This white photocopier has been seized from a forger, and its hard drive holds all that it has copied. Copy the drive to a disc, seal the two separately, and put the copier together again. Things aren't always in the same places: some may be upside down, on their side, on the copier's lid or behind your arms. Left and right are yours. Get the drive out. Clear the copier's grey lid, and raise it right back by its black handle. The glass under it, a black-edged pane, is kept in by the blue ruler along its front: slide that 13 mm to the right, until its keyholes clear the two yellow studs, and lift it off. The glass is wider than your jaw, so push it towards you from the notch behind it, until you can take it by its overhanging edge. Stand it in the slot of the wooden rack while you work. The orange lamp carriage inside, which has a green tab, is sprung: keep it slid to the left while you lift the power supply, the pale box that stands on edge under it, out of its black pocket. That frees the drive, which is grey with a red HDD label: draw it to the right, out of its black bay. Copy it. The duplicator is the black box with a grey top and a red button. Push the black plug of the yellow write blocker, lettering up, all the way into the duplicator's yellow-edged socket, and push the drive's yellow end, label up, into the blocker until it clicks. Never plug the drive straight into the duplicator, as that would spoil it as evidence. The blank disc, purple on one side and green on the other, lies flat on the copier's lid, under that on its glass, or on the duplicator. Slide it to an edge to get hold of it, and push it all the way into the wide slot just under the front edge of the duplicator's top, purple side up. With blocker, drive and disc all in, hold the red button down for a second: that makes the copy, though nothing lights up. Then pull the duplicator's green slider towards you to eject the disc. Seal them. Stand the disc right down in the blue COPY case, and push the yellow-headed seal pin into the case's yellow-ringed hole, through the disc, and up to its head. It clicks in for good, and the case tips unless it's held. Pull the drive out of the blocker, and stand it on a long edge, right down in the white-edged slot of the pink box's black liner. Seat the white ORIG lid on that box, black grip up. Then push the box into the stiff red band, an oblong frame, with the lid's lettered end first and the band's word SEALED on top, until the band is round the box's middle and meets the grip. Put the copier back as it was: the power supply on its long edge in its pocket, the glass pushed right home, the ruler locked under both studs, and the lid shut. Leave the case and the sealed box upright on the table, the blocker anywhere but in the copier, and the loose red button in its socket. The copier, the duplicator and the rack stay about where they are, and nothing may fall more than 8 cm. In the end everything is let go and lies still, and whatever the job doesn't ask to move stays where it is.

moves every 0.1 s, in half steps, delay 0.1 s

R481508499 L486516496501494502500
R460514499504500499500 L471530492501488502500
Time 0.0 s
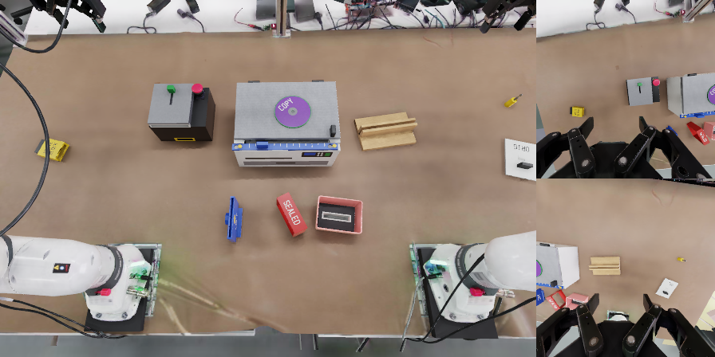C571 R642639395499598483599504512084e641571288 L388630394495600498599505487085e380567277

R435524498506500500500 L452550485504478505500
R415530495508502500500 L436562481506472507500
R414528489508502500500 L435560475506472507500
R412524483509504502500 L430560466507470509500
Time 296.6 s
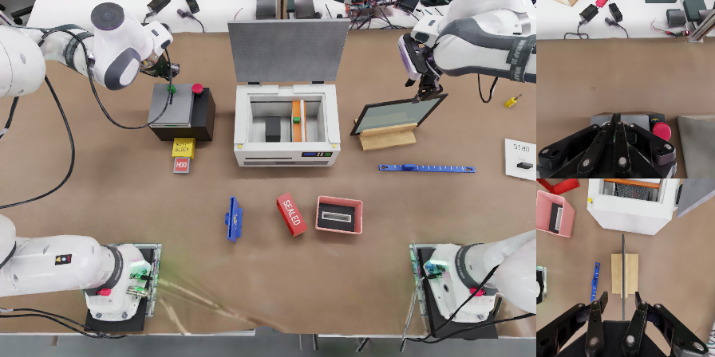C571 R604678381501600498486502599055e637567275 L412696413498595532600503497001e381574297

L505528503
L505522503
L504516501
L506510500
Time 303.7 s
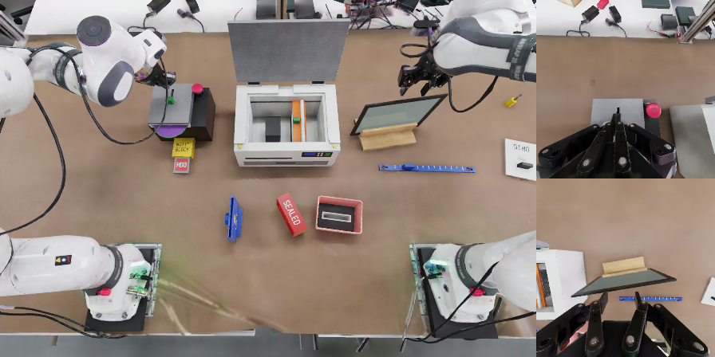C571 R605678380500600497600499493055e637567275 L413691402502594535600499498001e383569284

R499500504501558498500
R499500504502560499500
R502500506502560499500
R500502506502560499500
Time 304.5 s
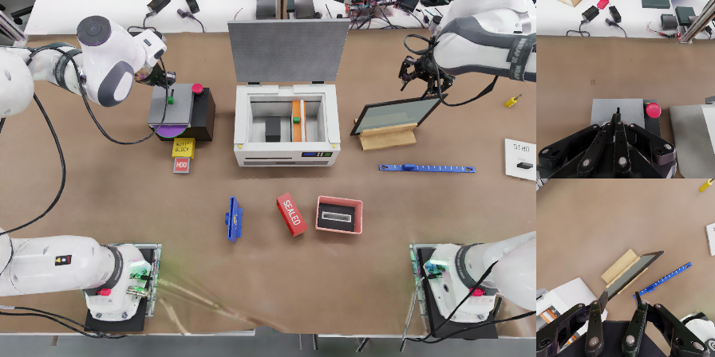C571 R605678380500600497580498441055e637567275 L413691402502594535600499498001e383569284

R500502506501558498500
R500502506501560498500
R500502506501560498500
R500504506501560498500
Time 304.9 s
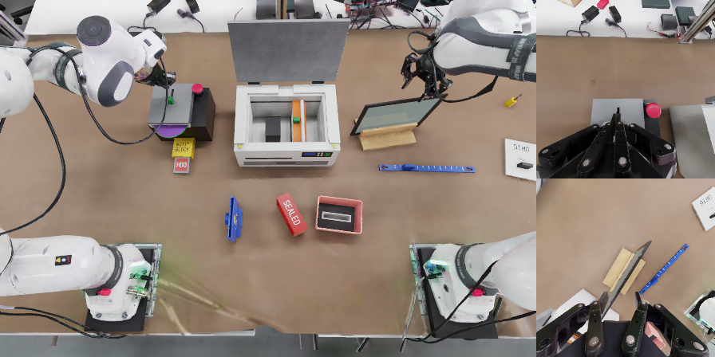C571 R604678380500600497561497420055e637567275 L413691402501594535600499498001e383569284

R500504508501560498500
R500504508501560498500
R500504508501558498500
R500502508503558497500
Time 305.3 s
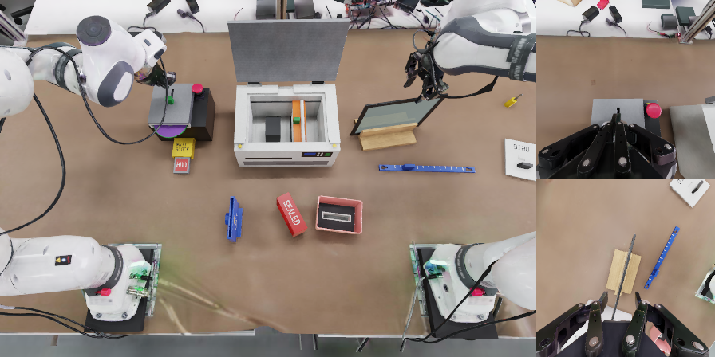C571 R605678379500600497535497407055e637567275 L413691402501594535600499498001e383569284

R500502508503542497500
R500502508502526499500
R502504508502514499500
R502504508502510499500
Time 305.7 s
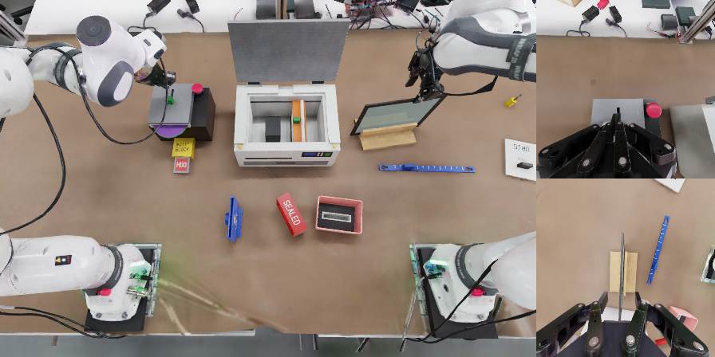C571 R604678379500600497518497402055e637567275 L413691402501594535600499498001e383569284

R500504506502508499500
R498504507502508499500
R497504505
R499502504
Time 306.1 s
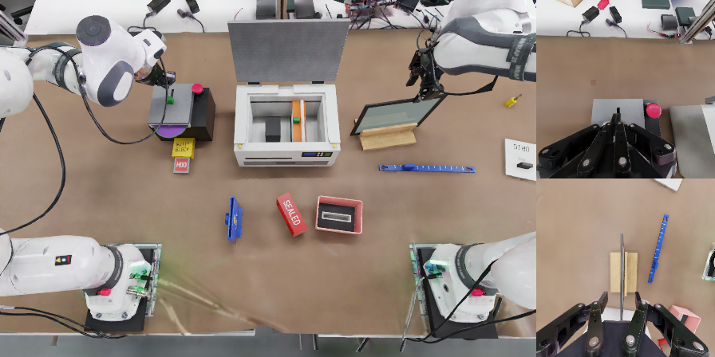C571 R604678380500600497515497401055e637567275 L413691402501594535600499498001e383569284

hold
hold
hold
hold
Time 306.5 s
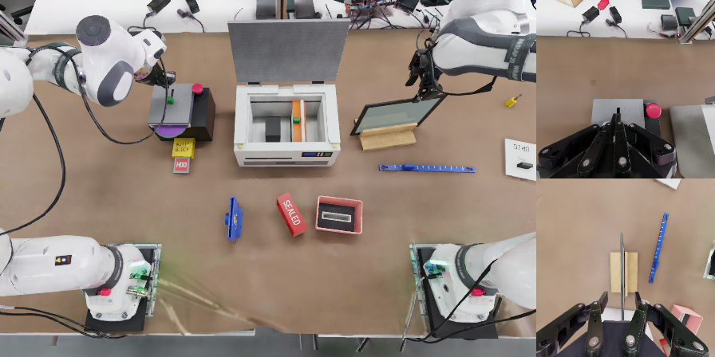C571 R604679380500600498514498401055e637567276 L413691402501594535600499498001e383569284

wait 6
R495516497
R489532497498498499500
R491548496
R493556498
R497550497
R500542494
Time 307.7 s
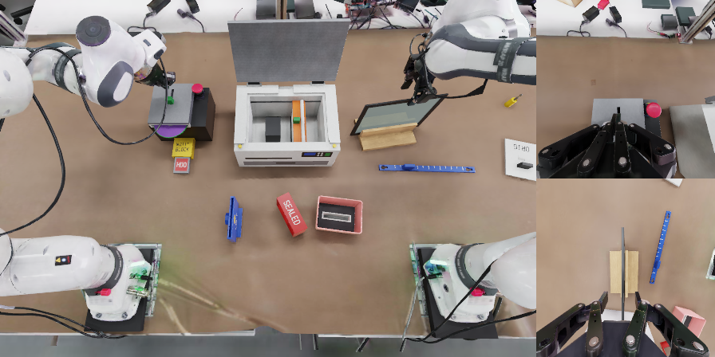C571 R603684381500600496515496401055e635568279 L413691401501594535600499498001e383569284

R500534492
R500526492
R502524491
R502518491
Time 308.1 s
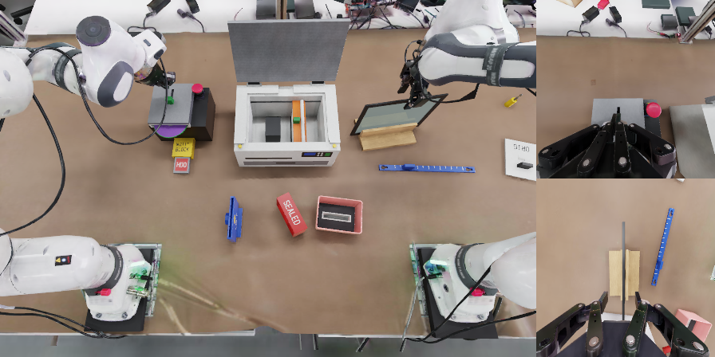C571 R603689381501600496515496401055e634569281 L413691401501594535600499498001e383569284

R501518489
R501520489
R501522489
R500518492
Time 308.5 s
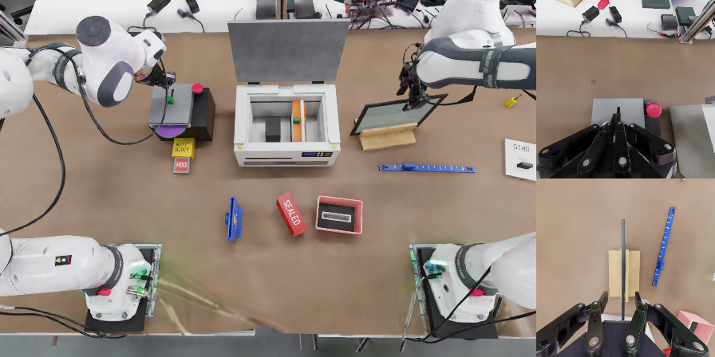C571 R603691381501600496515496401055e634569282 L413691401501594535600499498001e383569284

R500514492
R500508492
R500506492
R500504492
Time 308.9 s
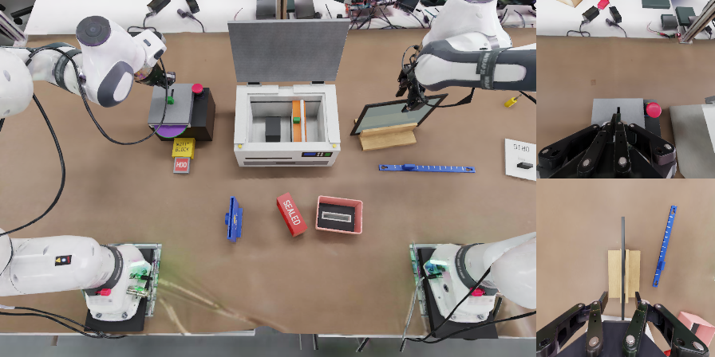C571 R603693381501600496515496401055e633570283 L413691401501594535600499498001e383569284

R500504492
R500502492
R500500492
R500498494
R499496496
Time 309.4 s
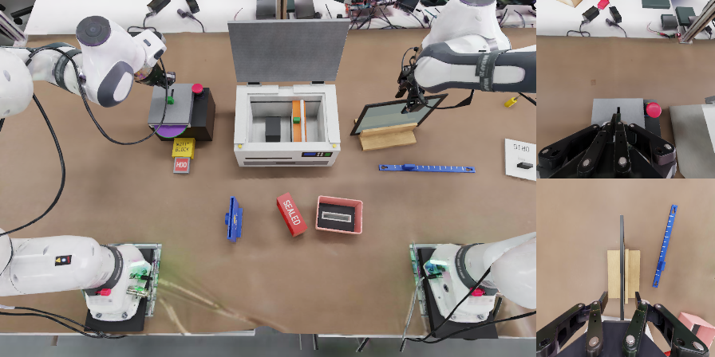C571 R603694380501600496515496401055e633570283 L413691401501594535600499498001e383569284

R499494496
R499494496
R499494496
R501494496
R501494496
R501496496
